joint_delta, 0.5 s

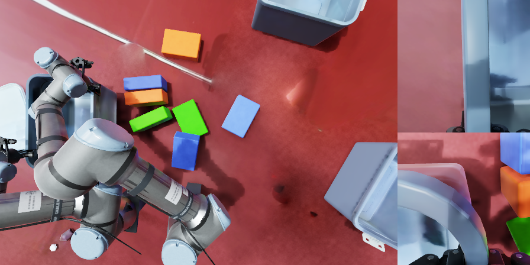R joints -38 -154 -61 -65 100 47, 531 400 267, -24 -2 -97, 7 -100 0, 16. L joints -3 -134 -109 -26 85 82, 192 712 264, 9 1 -100, 7 -100 0, 16. Camera 428 -198 1190, -4 5 -100, 11 -99 -6

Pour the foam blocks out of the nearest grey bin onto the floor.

R500483504516500500484 L500475504521500500484
